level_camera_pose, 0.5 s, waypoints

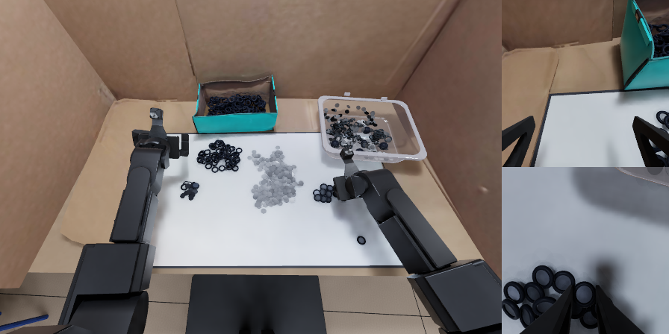R 281 587 258, -5 94 33, 98 -1 18, 22. L -258 500 395, -12 52 84, 98 17 4, 99. Base. Camera 605, 0 87 50, 100 0 0
R570647315495594533598499518022 L435625349488552584598517504099 B500500500

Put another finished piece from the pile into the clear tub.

R570629317494592539599501513017 L435625349488552584598517504100
